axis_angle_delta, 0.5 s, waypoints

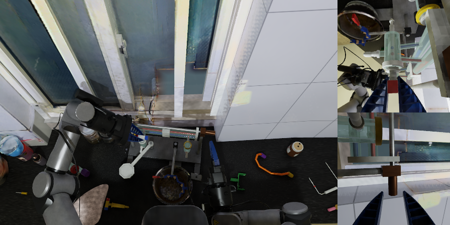R 423 -186 280, 96 14 25, -26 4 97, 31. L 456 98 293, -9 -71 -70, 99 -13 1, 13. Camera 45 -24 1316, 45 1 -89, -1 -100 -2

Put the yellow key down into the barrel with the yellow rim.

right position: 0.0 0.1 -0.1; gripper: 3.2
left gripper: 2.8
